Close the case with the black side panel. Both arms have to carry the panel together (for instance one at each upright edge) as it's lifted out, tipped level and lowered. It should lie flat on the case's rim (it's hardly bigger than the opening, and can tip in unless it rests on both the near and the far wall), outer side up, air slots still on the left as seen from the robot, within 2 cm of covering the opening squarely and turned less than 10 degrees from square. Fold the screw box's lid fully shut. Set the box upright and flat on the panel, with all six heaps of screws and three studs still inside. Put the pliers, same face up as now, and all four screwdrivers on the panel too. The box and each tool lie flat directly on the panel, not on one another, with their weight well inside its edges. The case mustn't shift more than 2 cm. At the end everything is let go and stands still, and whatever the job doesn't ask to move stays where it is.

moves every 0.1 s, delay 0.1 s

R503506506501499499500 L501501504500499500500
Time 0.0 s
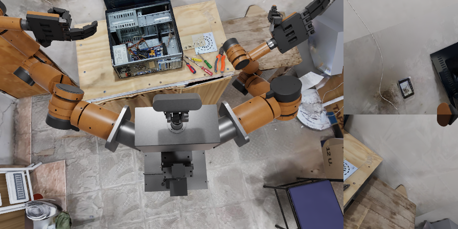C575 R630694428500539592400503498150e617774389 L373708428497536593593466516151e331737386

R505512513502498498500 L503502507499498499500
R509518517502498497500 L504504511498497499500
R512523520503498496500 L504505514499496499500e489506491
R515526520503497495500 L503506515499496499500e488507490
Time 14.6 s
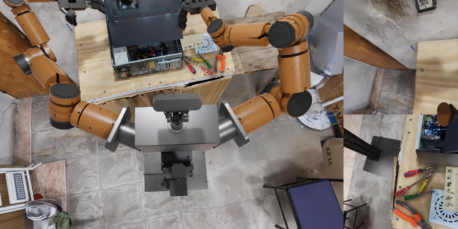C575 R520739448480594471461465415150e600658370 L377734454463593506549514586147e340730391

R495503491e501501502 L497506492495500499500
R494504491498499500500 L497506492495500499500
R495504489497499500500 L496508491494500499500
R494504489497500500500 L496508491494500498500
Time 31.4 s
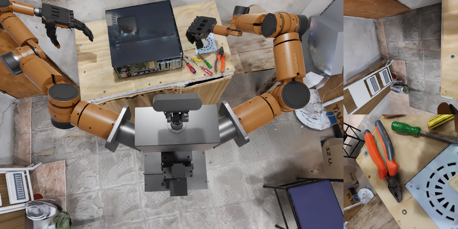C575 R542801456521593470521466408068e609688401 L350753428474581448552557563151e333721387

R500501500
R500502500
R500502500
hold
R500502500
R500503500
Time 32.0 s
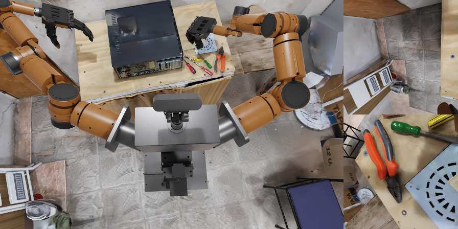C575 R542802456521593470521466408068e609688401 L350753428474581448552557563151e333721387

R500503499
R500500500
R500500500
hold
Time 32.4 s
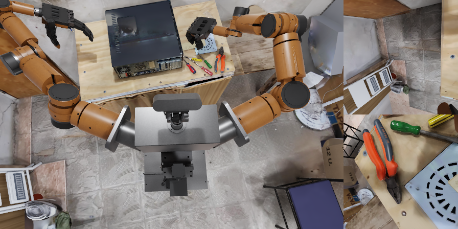C575 R542803456521593470521466408068e609688401 L350753428474581448552557563151e333721387

hold
hold
R500498500502501501500
R500497500503502501500
R499497501504504502500
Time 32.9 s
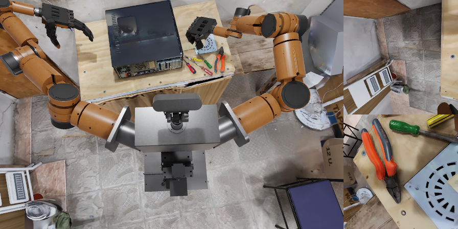C575 R542802456520594472520468407068e609688401 L350753428474581448552557563151e333721387

R499496501506505503500
R499496500506506503500
R499496501507507503500
R499496501509508504500
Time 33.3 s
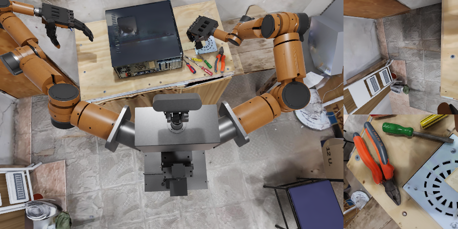C575 R541800457513597482512480403068e606688399 L350753428474581448552557563151e333721387

R498496501511509505500
R498497500512509505500
R498497500512510505500
R498497500511509505500
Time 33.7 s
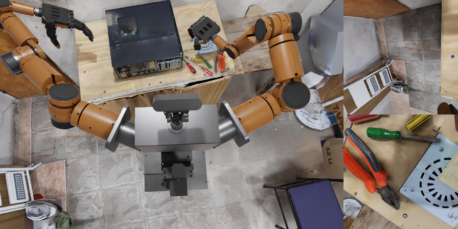C575 R540797458502600500498500400068e600692399 L350753428474581448552557563151e333721387

R498498500510508504500
R497499501508507503500
R496501501505505503500
R498501500502502501500
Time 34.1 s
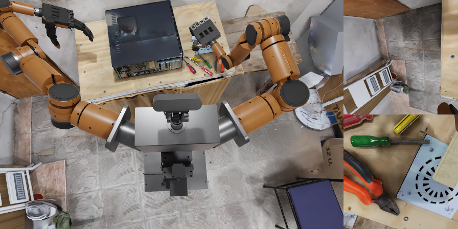C575 R540796459497599512488512401068e594698399 L350753428474581448552557563151e333721387

hold
hold
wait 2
R500506501
R500512502
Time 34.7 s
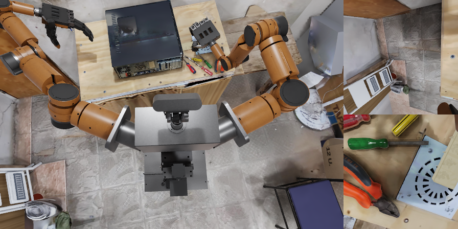C575 R539796459497599513487513402068e593700399 L350753428474581448552557563151e333721387

R500514501
R500512501
R500512501
R501514501
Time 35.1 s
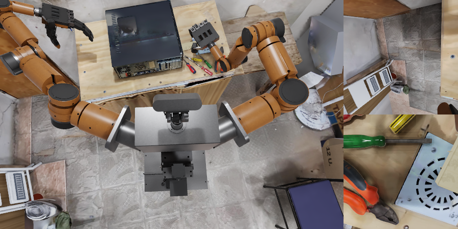C575 R539802460497599513487513402068e592705400 L350753428474581448552557563151e333721387

R501514501
R500514500
R500510500
R500510500
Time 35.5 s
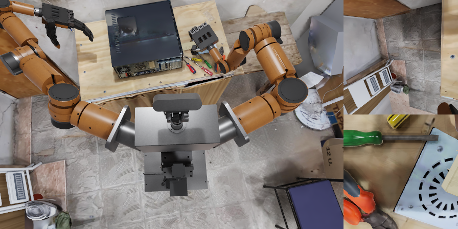C575 R539808460497599513487512402068e591712401 L350753428474581448552557563151e333721387

R500512501
R500510500e504511504
R500506500e504507503
R501505500
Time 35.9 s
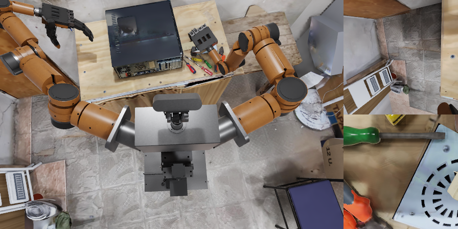C575 R539812460497599513487513402068e591715402 L350753428474581448552557563151e333721387

R499503502500499500493
R497502504500499500493
R497502505500500500488
R497503504500500500488
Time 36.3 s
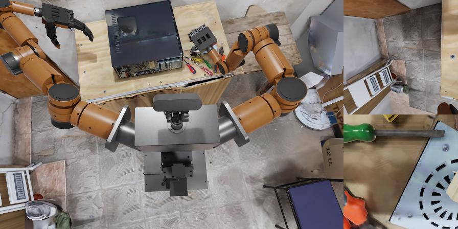C575 R538813461497599513488512402051e592717402 L350753428474581448552557563151e333721387

R498501502500500500492
R500500501500500500493
R500498501
R500497500
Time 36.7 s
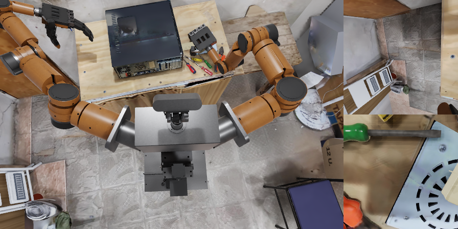C575 R538813462497599513488512402042e591716402 L350753428474581448552557563151e333721387

R500493500500500500488
R500490500500500500488
R500479500
R500470501
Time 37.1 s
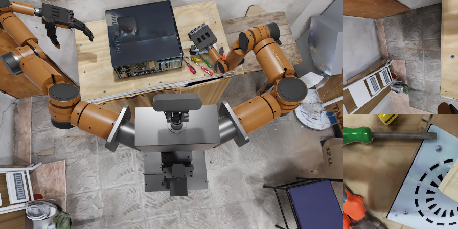C575 R538809462497599513488512401030e592714402 L350753428474581448552557563151e333721387

R500481501
R500495501
hold
hold
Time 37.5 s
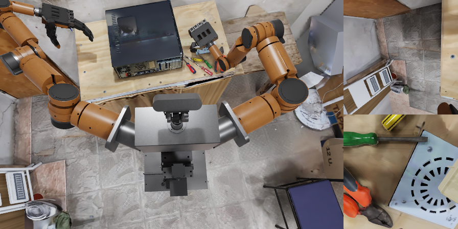C575 R538803462497599513488512402031e593706401 L350753428474581448552557563151e333721387

R502485500
R504469501500499500500
R507457504501497501500
R509451505501496501500
R507450508500496500500
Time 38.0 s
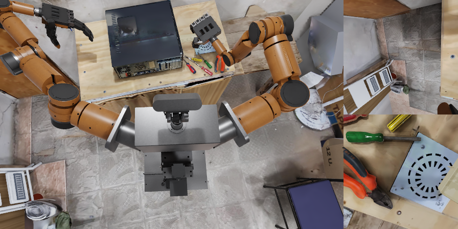C575 R540789462496599513491512401031e599694399 L350753428474581448552557563151e333721387

R505449511500496500500e533460489
R492452515501495500500e526470490
R480456518501495501500
R468468518501495500500
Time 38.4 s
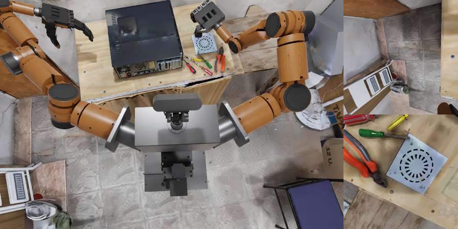C575 R538769467496599512499512401031e608679395 L350753428474581448552557563151e333721387

R459478518501495500500
R455486517500495500500
R454492516500496500500
R452495515501497500500
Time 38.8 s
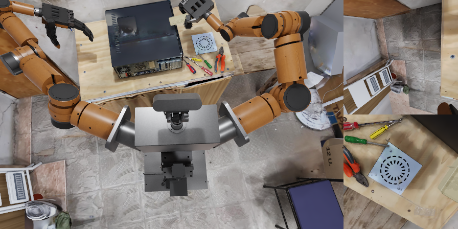C575 R520760475495599512506512401031e603680394 L350753428474581448552557563151e333721387

R451498515500498500500e477525508
R452501514e476529507
R454503514
R458504511
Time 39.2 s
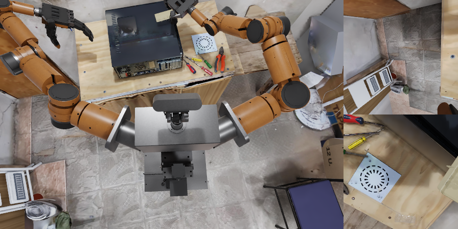C575 R498759481495599512508512401031e592691395 L350753428474581448552557563151e333721387

R462505510
R469507508
R475509506
R483513505
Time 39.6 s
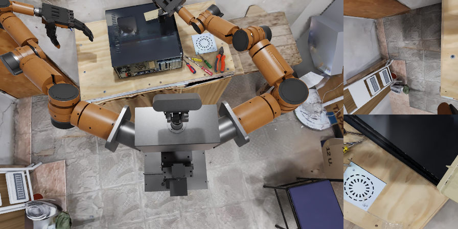C575 R483761485494599512508512401031e581705395 L350753428474581448552557563151e333721387

R489515503
R494514501
R498512500
R500508500
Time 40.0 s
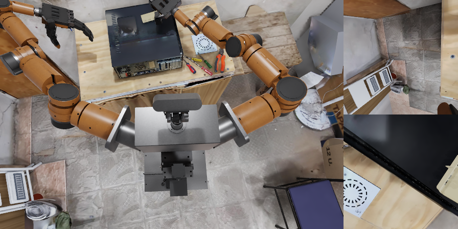C575 R479768486494599512508512401031e577715393 L350753428474581448552557563151e333721387

R500505500
R500503500500500500516
R500501500500500500516
hold
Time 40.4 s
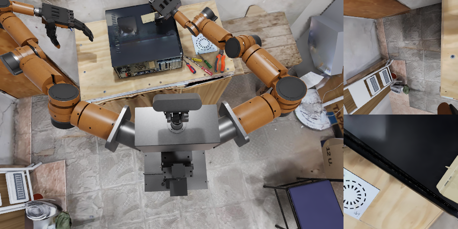C575 R479769486494599512509512401046e576716393 L350753428474581448552557563151e333721387

hold
hold
hold
hold
R501499498500500500526
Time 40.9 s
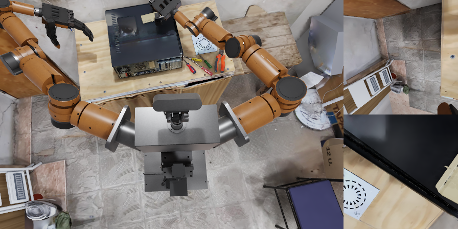C575 R479769486494599512509512401046e577716393 L350753428474581448552557563151e333721387

R502498496500500500526
R502497495500500500507
R502497495
R501492498
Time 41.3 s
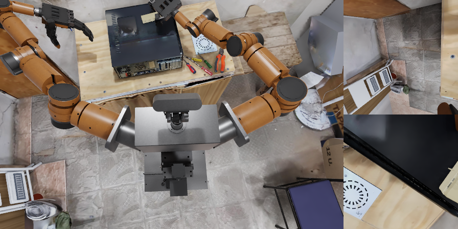C575 R480768483495599512509512401072e578712394 L350753428474581448552557563151e333721387

R500487500
R502485497
R503484494
R507490485
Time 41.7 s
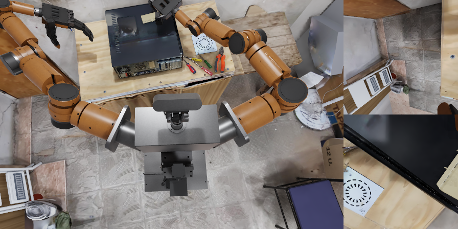C575 R480763482495599512509512401072e579707394 L350753428474581448552557563151e333721387

R510497477
R509502481e511482500
R507504485e508490502
R503502492
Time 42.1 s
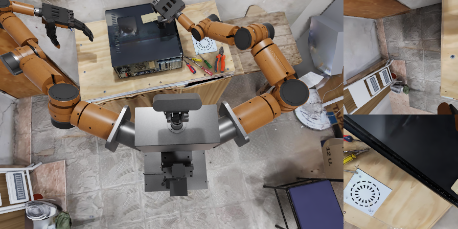C575 R484762474495599512509513401072e583698393 L350753428474581448552557563151e333721387

hold
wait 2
R500501500
R500502500
R500503500
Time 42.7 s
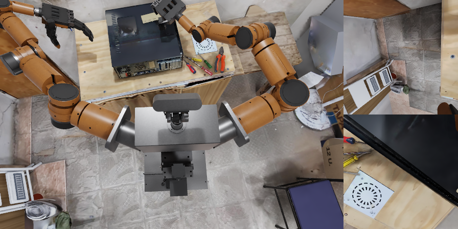C575 R485763473495599512509512401072e583697393 L350753428474581448552557563151e333721387

hold
R500502500
R500502500
R500502500
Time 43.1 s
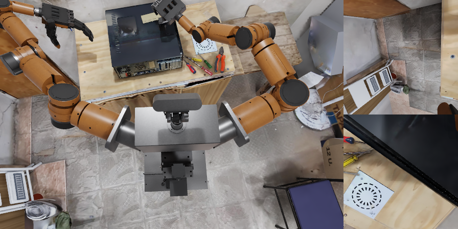C575 R485764473495599512509512401072e583697394 L350753428474581448552557563151e333721387

hold
R500502500
R500503500
R500500500
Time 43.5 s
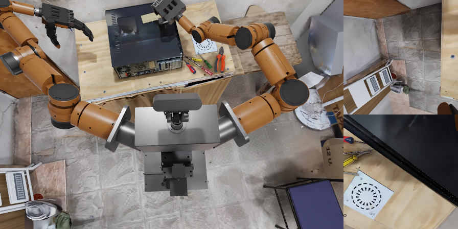C575 R485764474494599512508513401072e584697394 L350753428474581448552557563151e333721387

R500500500
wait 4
R508493497
R516485495500498500500
R531490491500495500500
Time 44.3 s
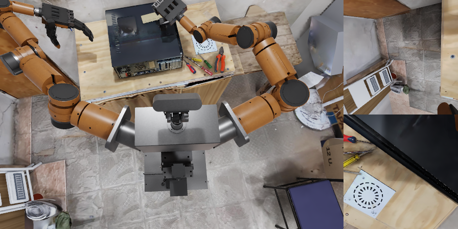C575 R488762472494599512510512401072e588693394 L350753428474581448552557563151e333721387

R544499487499493499500
R548503487499492499500
R548504487500491499500
R548506487499491499500
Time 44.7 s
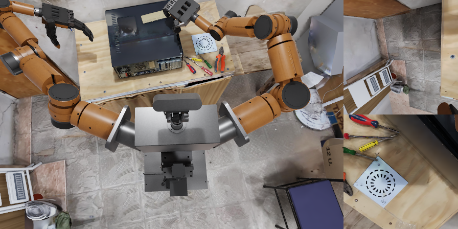C575 R508763466494599510524511404072e605685398 L350753428474581448552557563151e333721387

R547507487499491499500
R547508487499490498500
R547508487499489499500
R548509488500489499505e539500501
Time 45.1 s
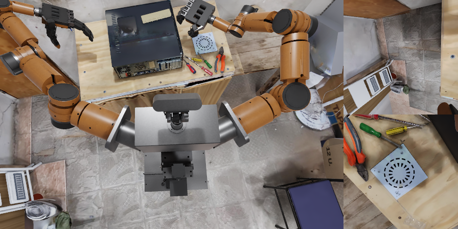C575 R526766460494600507538509408072e620681399 L350753428474581448552557563151e333721387

R549510487499489498505e536501500
R549510487499489499500
R549511487500489499500
R549513487499489498500
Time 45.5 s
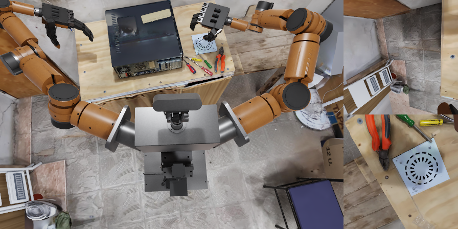C575 R550771454495600504557506418077e636683400 L350753428474581448552557563151e333721387

R548513487499489498500
R547515487499490499500
R547516486499490499500
R546520487499491498500
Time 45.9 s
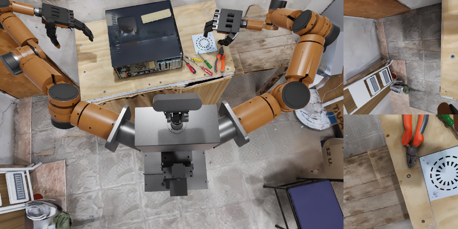C575 R568776448496600502569504427077e643687401 L350753428474581448552557563151e333721387

R544523487499492499500
R534530490499494499500
R524537494499497499500
R512533496
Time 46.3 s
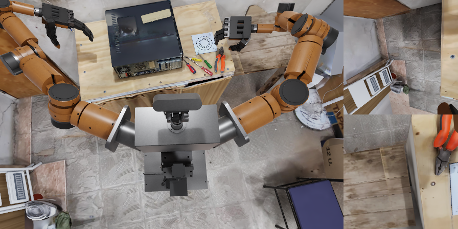C575 R586790444497600501577502436077e646697405 L350753428474581448552557563151e333721387

R503528498
R500515499
R500504499
hold
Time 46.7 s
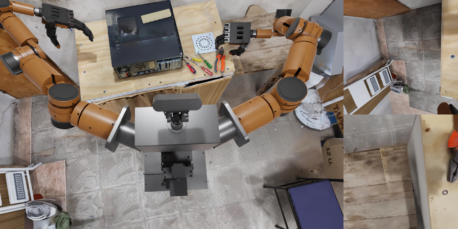C575 R587797444498600500577502436077e645704407 L350753428474581448552557563151e333721387

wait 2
R500506500
R500512500
R500513500
R500512500
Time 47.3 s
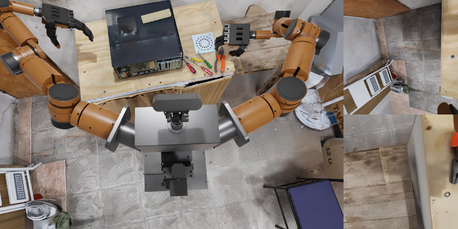C575 R587800444497600500577502436077e644707408 L350753428474581448552557563151e333721387

R500513500
R500514500
R500514500
R500514500
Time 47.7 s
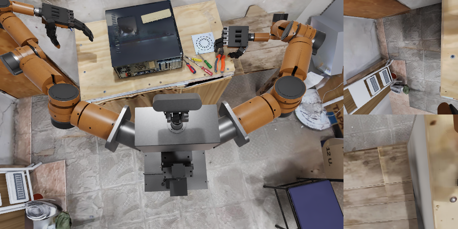C575 R587806444497600500577502436077e643712410 L350753428474581448552557563151e333721387

R500510500
R500510500
R500513500
R500511499
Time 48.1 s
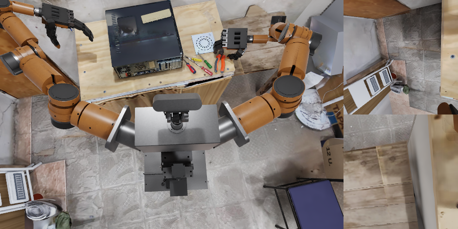C575 R587811444497600500577502436077e642717410 L350753428474581448552557563151e333721387

R500507499
R500505500
R499503500
R497502500
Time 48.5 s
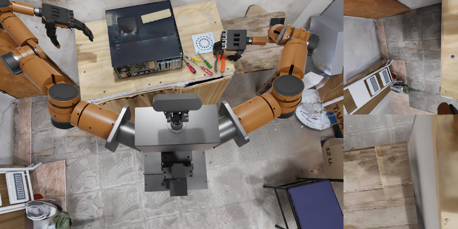C575 R587814444497600500577502436077e641720411 L350753428474581448552557563151e333721387

R496501500500500500488
R496501499500500500488
R498502499500500500488
R500502500500500500488
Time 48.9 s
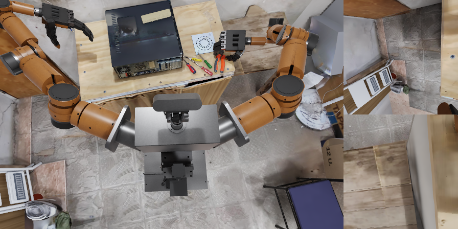C575 R586814444497600500577502436060e641720411 L350753428474581448552557563151e333721387

R500500500500500500488
R500498500500500500491
R500494500500500500492
R500490500500500500495
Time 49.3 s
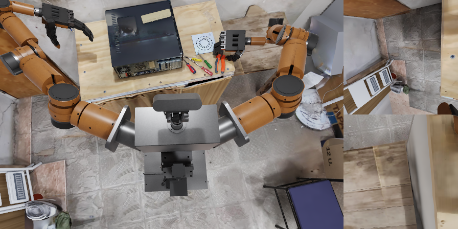C575 R585814443497600500577502436041e641719411 L350753428474581448552557563151e333721387

R500478500
R501468501
R500480502
R500495501
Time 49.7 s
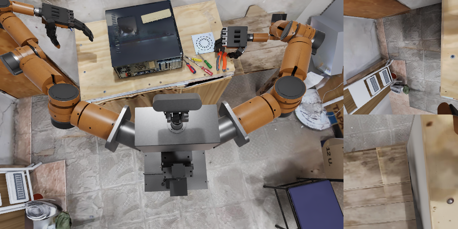C575 R586805443497600500577502436037e643711409 L350753428474581448552557563151e333721387

hold
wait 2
R500485500
R499470500
R495459501
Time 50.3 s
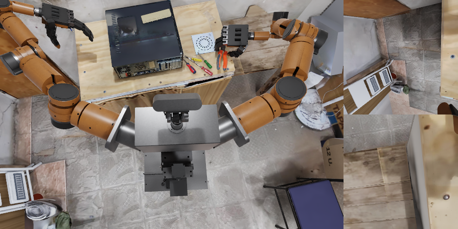C575 R586800443498600500577502436037e644706408 L350753428474581448552557563151e333721387

R493453501501501500500
R485455502
R477457502501502500500
R468464501
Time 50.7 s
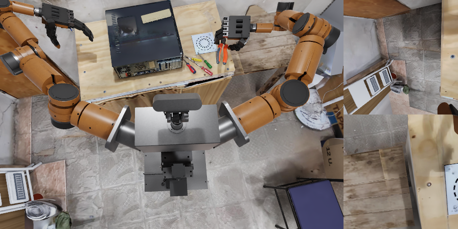C575 R580781444498600500576502434037e645691402 L350753428474581448552557563151e333721387

R461470501500501501500
R458476501
R455480501501501500500
R454485501501502500500
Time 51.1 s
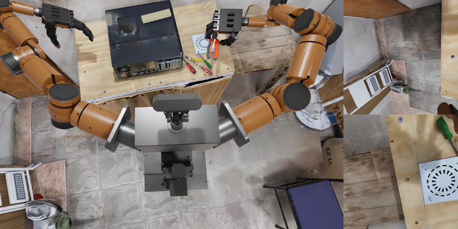C575 R563769444498600500574502433037e640681398 L350753428474581448552557563151e333721387

R453487500
R453489500500501500500
R452491501
R452493500500501500500
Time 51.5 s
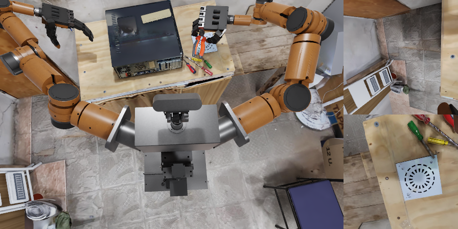C575 R543763444498600501572502431037e629678397 L350753428474581448552557563151e333721387

R452494500
R452495500500501500500
R452497500
R453500500500501500500
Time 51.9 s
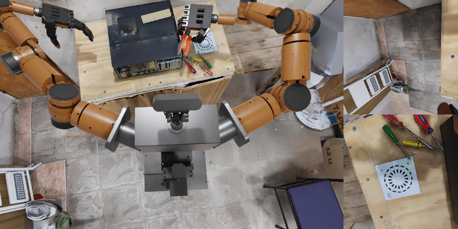C575 R521761443498600501570502429037e617678397 L350753428474581448552557563151e333721387

R455502500
R467509499
R478515499
R488514500
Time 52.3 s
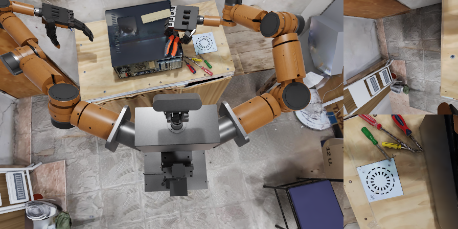C575 R504764443498600501570502428038e605683397 L350753428474581448552557563151e333721387

R497512500
R500508500
R500505499
R500502499500500500526
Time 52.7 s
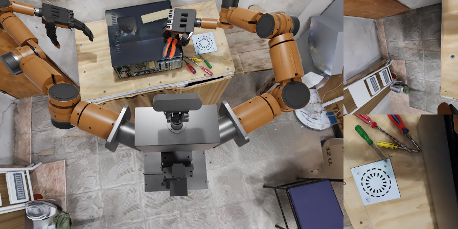C575 R503768443498600501570502428038e603686398 L350753428474581448552557563151e333721387

R500500500500500500526
R499500500500500500506
hold
hold
